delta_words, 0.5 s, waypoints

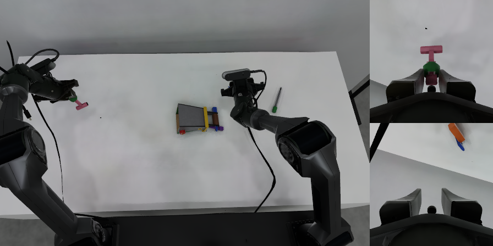R 189 833 513, 12 48 87, -96 29 -2, 30. L -407 785 426, 13 95 28, -94 21 -28, 23. Camera 954, -2 93 38, 100 2 0

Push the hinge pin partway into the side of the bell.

R right 50 down 23 near 28 tipnear 6 cw 8 tipleft 7 close 1 L left 46 down 3 near 42 tipnear 5 ccw 1 tipleft 6 close 23
